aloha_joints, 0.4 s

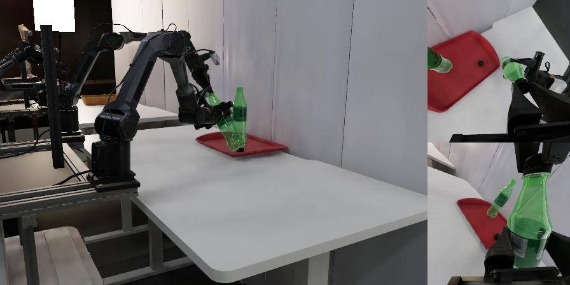R joints 27 125 -56 -5 -58 -35, 472 -44 159, 84 53 -15, 51 -65 56, 59. L joints -24 122 -114 -27 63 20, 446 11 250, 20 -53 -82, -63 -71 31, 27. Camera -284 -1280 379, 49 84 -22, 86 -50 0
[-0.424, 2.129, -1.997, -0.469, 1.100, 0.353, 0.27, 0.468, 2.173, -0.969, -0.088, -1.006, -0.611, 0.60]

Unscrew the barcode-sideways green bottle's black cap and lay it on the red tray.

[-0.404, 2.097, -1.952, -0.517, 1.089, -0.735, 0.00, 0.468, 2.173, -0.969, -0.090, -1.006, -0.611, 0.20]
